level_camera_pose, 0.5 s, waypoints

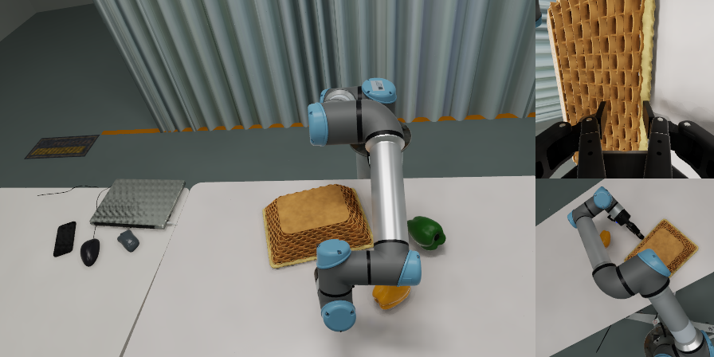R -41 994 654, -9 48 87, 5 88 -48, 42. Camera 1039, -15 70 70, 98 20 0
R490748413491548587505588452042

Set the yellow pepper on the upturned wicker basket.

R493737409490553584508584447082
